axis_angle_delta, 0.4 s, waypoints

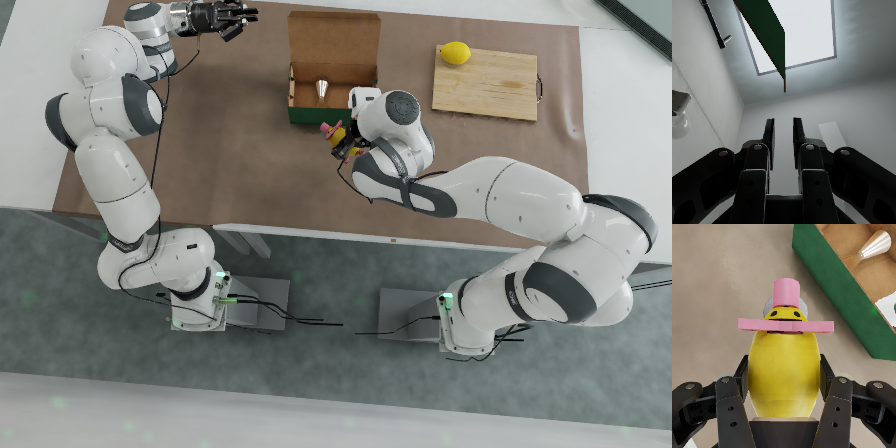R 364 5 160, 22 33 -92, 85 -52 1, 59. L 675 276 244, 1 -98 17, 97 5 22, 18. Camera -141 -8 1182, 26 1 -97, 8 -100 1

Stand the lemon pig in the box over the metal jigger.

right position: 15.0 6.5 2.9; rotation: 0.02 0.06 1.00 26.7; gripper: 1.9
left position: 0.0 0.0 0.0; rotation: 0.60 -0.31 0.74 0.2; gripper: 1.8
